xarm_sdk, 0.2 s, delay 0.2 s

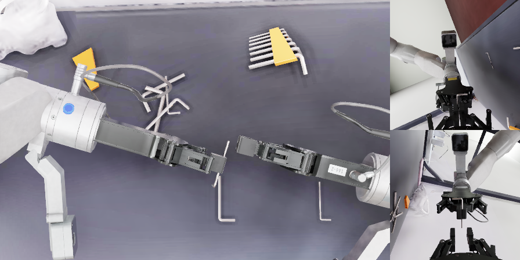R 406 -35 145, 25 96 12, -28 -5 96, 19. L 389 5 144, -27 -94 -19, 30 11 -95, 1. Camera 287 4 720, 24 4 -97, -1 -100 -4
right.set_servo_cartesian([406.4, -34.8, 145.0, 82.9, 15.1, 163.7])
right.set_gripper_position(233)
left.set_servo_cartesian([389.2, 4.5, 144.0, -101.6, 15.0, 161.2])
left.set_gripper_position(13)

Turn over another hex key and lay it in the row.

right.set_servo_cartesian([405.5, -33.7, 139.7, 81.8, 14.8, 163.0])
right.set_gripper_position(240)
left.set_servo_cartesian([388.2, 4.5, 139.7, -100.5, 14.6, 161.8])
left.set_gripper_position(0)
